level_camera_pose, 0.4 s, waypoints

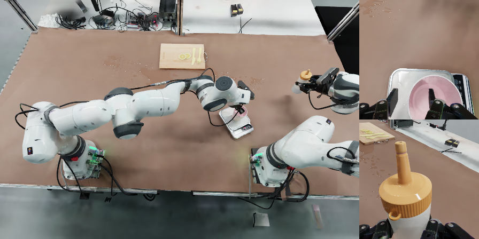R 736 861 646, -40 59 70, 76 -22 61, 43. L 357 921 492, 46 88 14, 47 -10 -88, 48. Camera 1026, 1 91 41, 100 -2 0
R684715412460559570576478561043 L589730373546588514547490412048

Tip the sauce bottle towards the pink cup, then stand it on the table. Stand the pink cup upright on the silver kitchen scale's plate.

R662717400467584544537469588003 L580718371545588514546490412048
